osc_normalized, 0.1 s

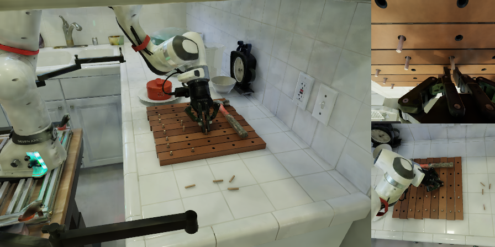R 576 -105 38, 1 -61 -80, 100 1 0, 15. Camera 344 -796 500, 19 83 -52, 97 -23 0

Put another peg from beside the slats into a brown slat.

[0.002, 0.001, 0.073, 0.000, 0.000, 0.000, 0.67]
